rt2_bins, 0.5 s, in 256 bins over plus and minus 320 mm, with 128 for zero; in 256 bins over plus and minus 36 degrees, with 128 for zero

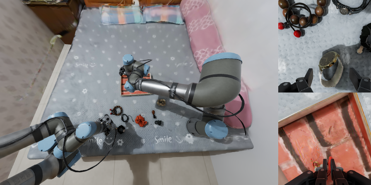R 462 37 49, 0 -1 -100, 93 -37 0, 10. L 48 253 37, 0 0 -100, -78 -63 0, 75. Camera 72 -3 766, 35 -4 -94, -5 -100 2

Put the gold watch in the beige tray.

0 128 128 124 128 128 128 255 128 128 122 128 128 128 33
